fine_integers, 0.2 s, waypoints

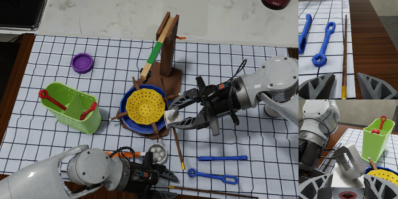R 336 -57 173, -24 87 -43, 97 26 -1, 34. L 188 -72 30, -4 -83 -55, -100 5 0, 30. Camera 88 -12 806, 42 3 -91, 8 -100 0
33611,-5688,17301,-12899,-16743,-8042,3404,18816,-7170,3034,15782,-16599,8461,2969

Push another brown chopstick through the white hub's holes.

33612,-5690,17300,-12890,-16748,-8044,0,18911,-8182,2143,15824,-16604,8448,3028
